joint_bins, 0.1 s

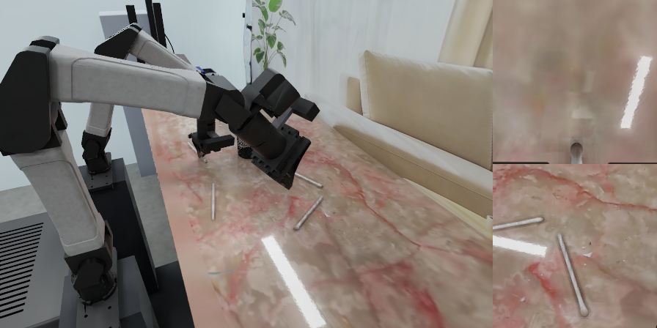R joints -2 89 73 -31 -8 -11, 400 -220 160, 67 12 -73, 20 -98 2, 37. L joints -14 114 75 -56 1 67, 319 185 13, -8 0 -100, -98 -17 8, 6. Camera 142 -631 530, 32 76 -56, 92 -39 0

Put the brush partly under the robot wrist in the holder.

127 139 134 130 124 122 131 130 125 128 127 133 126 0
